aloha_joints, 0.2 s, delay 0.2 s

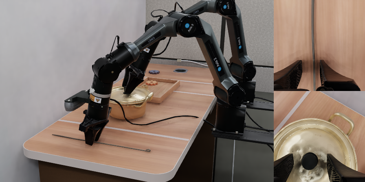R joints 39 110 -82 -7 40 15, 350 166 101, 40 26 -88, 56 -83 1, 55. L joints 38 120 -83 -10 47 44, 349 419 13, 22 2 -98, 4 -100 -1, 30. Camera -157 1268 484, 37 -87 -31, -92 -39 0
[0.663, 2.096, -1.447, -0.166, 0.827, 0.768, 0.30, 0.686, 1.922, -1.423, -0.121, 0.693, 0.258, 0.55]

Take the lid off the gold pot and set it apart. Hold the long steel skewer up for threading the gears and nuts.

[0.661, 2.102, -1.446, -0.169, 0.832, 0.774, 0.00, 0.687, 1.922, -1.423, -0.121, 0.693, 0.259, 0.13]
